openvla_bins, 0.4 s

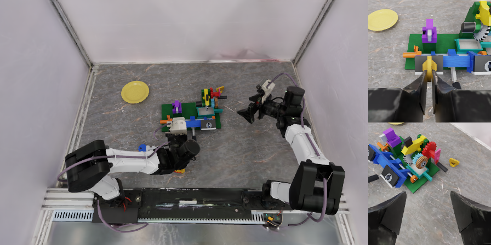R 253 -72 913, -71 -39 58, 65 -67 35, 81. L -26 31 933, -4 -75 67, 100 -6 0, 7. Camera 962, -3 -48 -88

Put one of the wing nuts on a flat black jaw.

128 128 128 128 128 128 239 128 128 133 126 128 129 0
